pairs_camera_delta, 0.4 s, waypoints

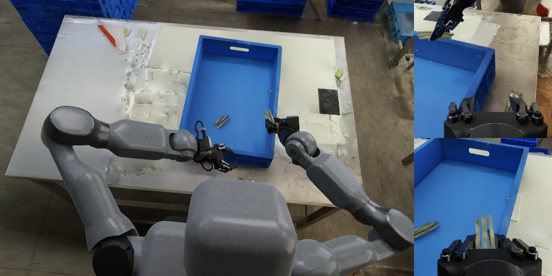R 261 -76 1286, -15 -34 93, 98 -18 10, 32. L 105 86 1210, 67 19 72, 19 90 -40, 63. Camera 1282, 1 -42 -91

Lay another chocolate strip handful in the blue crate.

R: position x=-55 y=-54 z=+50 rotation rx=+0.7 ry=+2.2 rz=+5.6 grip=-14 | L: position x=+18 y=+67 z=+29 rotation rx=-0.5 ry=+4.3 rz=+8.6 grip=+1
